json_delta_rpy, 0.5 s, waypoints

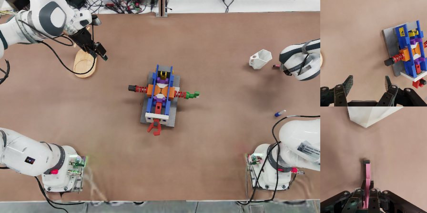R 538 -736 22, 37 -5 -93, 92 -15 37, 8. L 441 302 275, -12 -33 -94, -43 -83 35, 67. Camera -86 22 1039, 34 0 -94, -1 -100 0

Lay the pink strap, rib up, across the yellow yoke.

{"right": {"position": {"x": -39.2, "y": 39.2, "z": 163.3}, "rotation": {"roll": 8.3, "pitch": 5.9, "yaw": -7.4}, "grip": 0.00}, "left": {"position": {"x": -32.1, "y": -141.0, "z": 78.2}, "rotation": {"roll": 4.4, "pitch": 13.3, "yaw": 33.4}, "grip": 0.57}}
